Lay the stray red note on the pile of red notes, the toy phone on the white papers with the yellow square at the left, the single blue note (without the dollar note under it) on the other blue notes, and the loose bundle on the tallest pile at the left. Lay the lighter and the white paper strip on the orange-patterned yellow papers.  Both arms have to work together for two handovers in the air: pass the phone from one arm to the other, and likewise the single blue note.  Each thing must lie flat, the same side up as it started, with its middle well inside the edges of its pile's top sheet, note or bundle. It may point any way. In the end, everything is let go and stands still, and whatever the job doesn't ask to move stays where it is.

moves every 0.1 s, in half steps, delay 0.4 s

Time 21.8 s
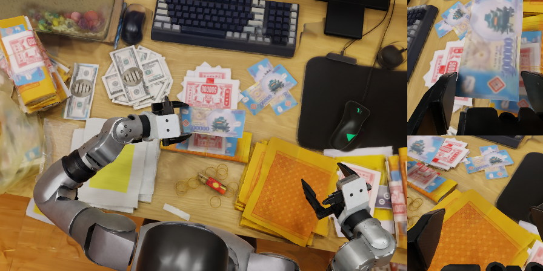C578 R562698271463553577591502542081e563698209 L493711301576560526507532405062e427690258

R409512556509446480500e508490568
R410512549510446478500e506486566
R410514541510448476500e504482564
R416516532510450476500e501480561
R423516524510454476500e500478555
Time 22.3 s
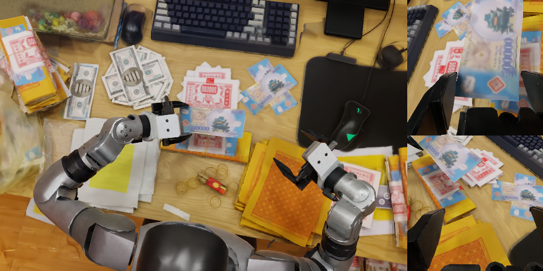C578 R545699286440551561567491574081e565699223 L493711301576560526507532405062e427690258

R432518519510458476500e499478549
R442516515510464478500e498478543
R453514511510470480500e499480537
R463512509509474482500e498482531
R475508507508480486500e498484525
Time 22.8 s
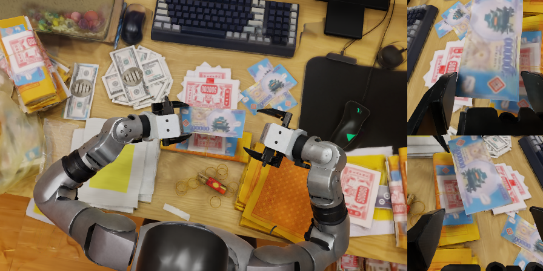C578 R527702294429559540532477592081e566695237 L493711301576560526507532405062e427690258

R485502507506488491500e499488516
R493496505505494495500e499494508
R497490507506498499500
R499488508506500499500
R499486506506500499500
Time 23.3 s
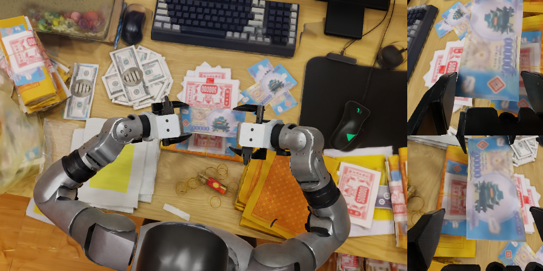C578 R518706295430566527509471595081e565692244 L493711301576560526507532405062e427690258

R499486508506500499500
R499490504
R499492504
R498494502
hold
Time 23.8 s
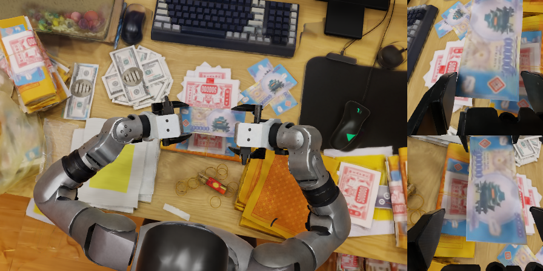C578 R517706295431567527508470595081e565691244 L493711301576560526507532405062e427690258

hold
hold
hold
R496506503
R495510507
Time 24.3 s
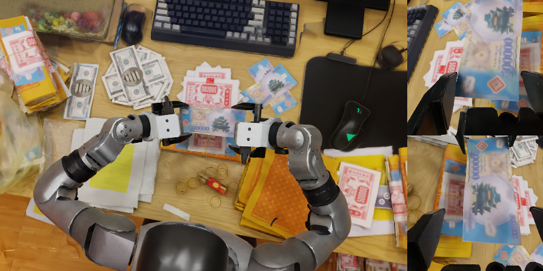C578 R517705296431567528507468595081e565691245 L493711301576560526507532405062e427690258

R494514509
R494516509
R493516507
R497512505
R497510505
R497510505
R497512505
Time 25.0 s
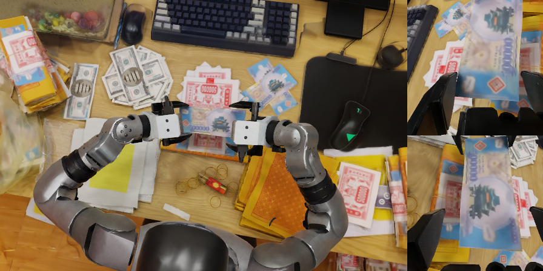C578 R516707297431567528508468594081e564692246 L493711301576560526507532405062e427690258

R497510505
R497510505
R497510505500498500500
R497510505
R497510505
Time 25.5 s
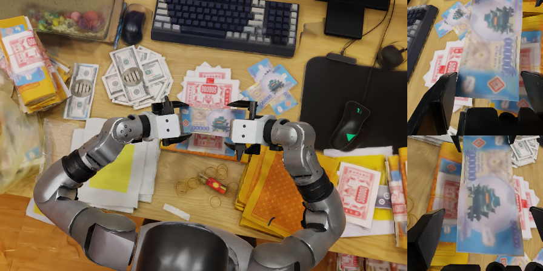C578 R515709298431567528508468594081e563692246 L493711301576560526507532405062e427690258

R496508503
R496508503
R496508503
R496508503
R496510503
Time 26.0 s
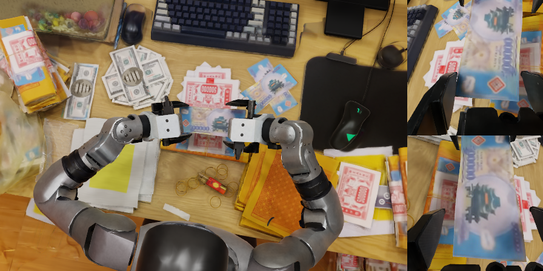C578 R515710299431567528507468594081e563693247 L493711301576560526507532405062e427690258

R496510503
R498508502
R500506500
hold
R498502500498500498467
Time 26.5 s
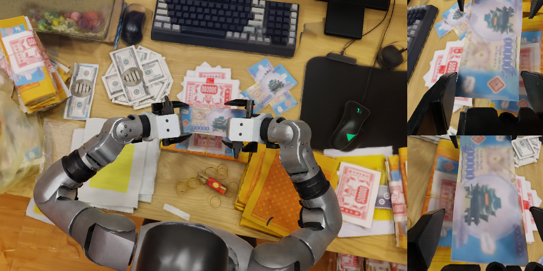C578 R514712300431567528507468594081e562693247 L493711301576560526507532405062e427690258

R500504500498500498467
R500504498498500500480
R500502500500500500490
R500502500500500500490
R500502500500500500490
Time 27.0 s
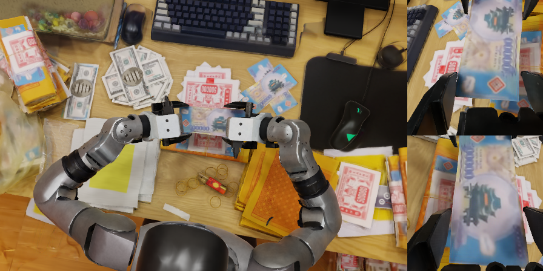C578 R514712300431567528507468594064e562693247 L493711302576560526507532406062e427690258

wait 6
L500498498500502500521
L500498498500502500521
L500498502502500500514
L499500504
L499500504
hold
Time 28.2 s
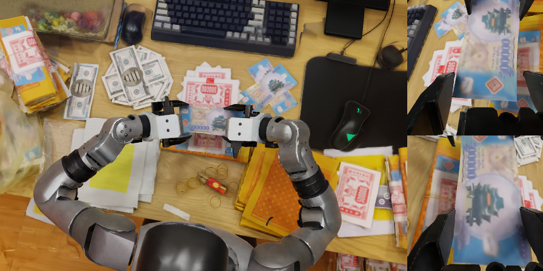C578 R514713300431567528507468594059e562693247 L493711301576560525506531405073e427690258

hold
L493486495
L486474490
L480472490
L478482492
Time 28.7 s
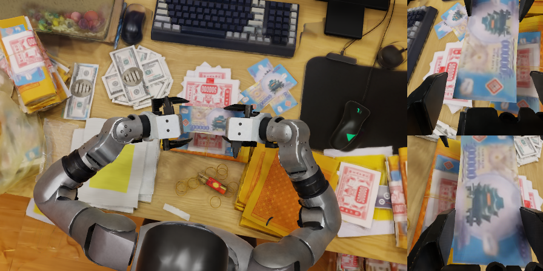C578 R514713300431567528507468594059e562694247 L493711301576559525506532405081e427690258

L481488495
L485488497
L486490499
L486494499
L487494498
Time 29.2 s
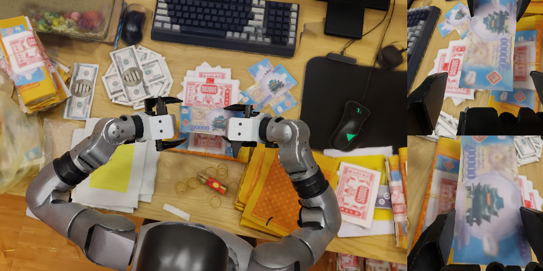C578 R514713300431567528507468595059e562694247 L490707300576560526507533406081e424687257

L487494498
L488494500
L492496499
L496498499
hold
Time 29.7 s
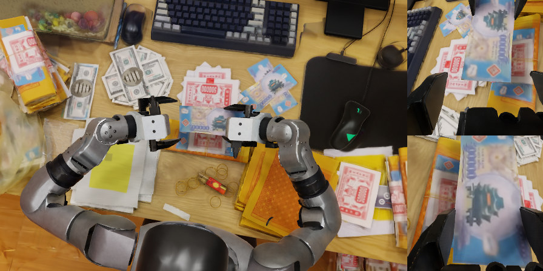C578 R514713300431567528507468595059e562694247 L487705300576560526506533406081e423685255

hold
hold
R501500504498502502490e500498500
R505500515495512507490e502496502
R514504534490528514490e503492504
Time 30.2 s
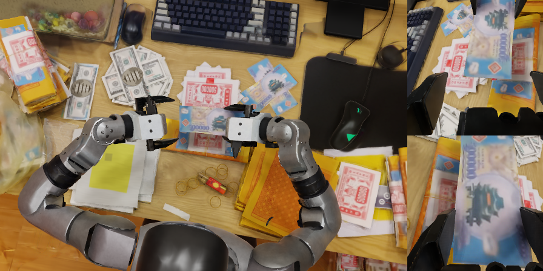C578 R514713300431567528507468595059e562693247 L486705300576559526507533406081e422685254

R525510548486542521490e505490505
R540518562480556524490e505488507
R558526569476566525490e505484507
R576536567474574523490e506484509
R590546558473576517490e507484507
R598550545472576513490e505484507
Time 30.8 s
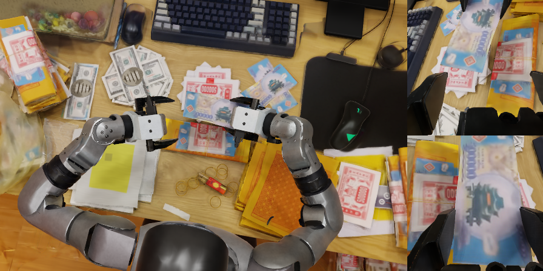C578 R517713307432563537526473593059e563692248 L486705300576559526507532406081e422685254

R597550531471570507490e505484507
R590544516474562505490e505486505
R572536507478548502490e503488506
R549526501486532501490e502492502
R524512500492516501490e500496502
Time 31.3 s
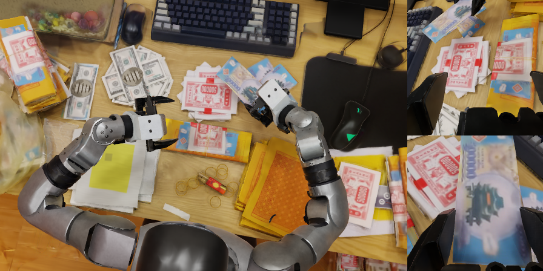C578 R535721320452564559574494567059e564689249 L486705300576559526507532406081e422685254

R510506498496506501490
R504502501
hold
hold
hold
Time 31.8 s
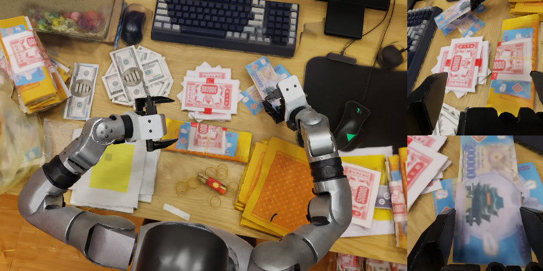C578 R546727321468572562589501545059e564687250 L486705300576559526507532406081e422685254

hold
R500510500
R500524500
R500532500
R504534497
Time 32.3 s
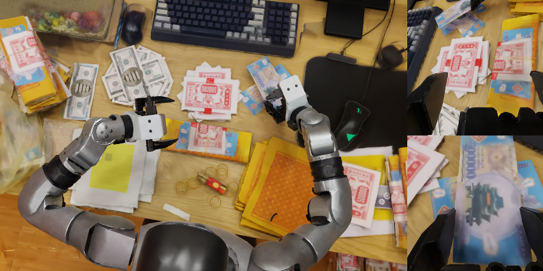C578 R547727321469572562590501544059e564687250 L486705300576559526507532406081e422685254

R506530497
R504528497
R504520497
R503514495
R503508495500500498516
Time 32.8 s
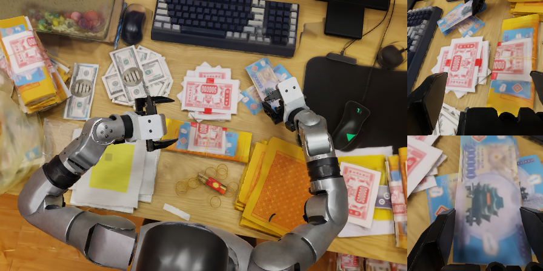C578 R546731322468571563590502543059e563688251 L486705300576559526507532406081e422685254

R501508496500500498516
R501506496500500498511
R500504498
hold
hold
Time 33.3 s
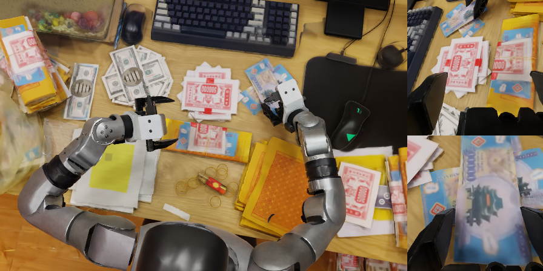C578 R547734321468571563590502543067e562689250 L486705300576559526507532406081e422685254

hold
R500490498
R502478498
R499472496
R501466496
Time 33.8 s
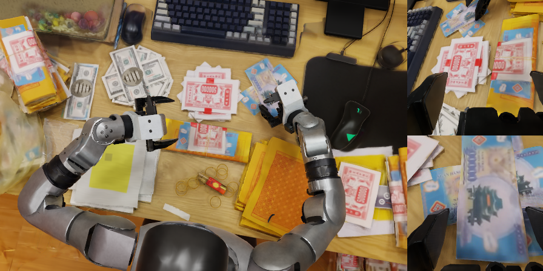C578 R547734321468571563590502543073e563690250 L486705300576559526507532406081e422685254

R499462496
R501458496
R501458496
R500468498
R498482500
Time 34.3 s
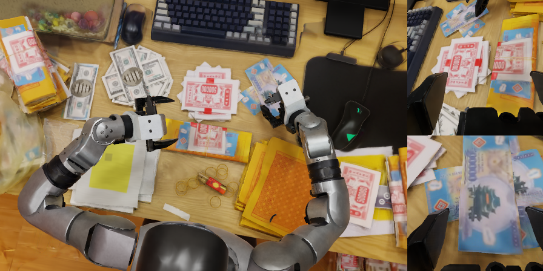C578 R547731320469572562590501544073e564688249 L486705300576559526507532406081e422685254

R498488502
R501490504
R501492504
R501492504
R500494502
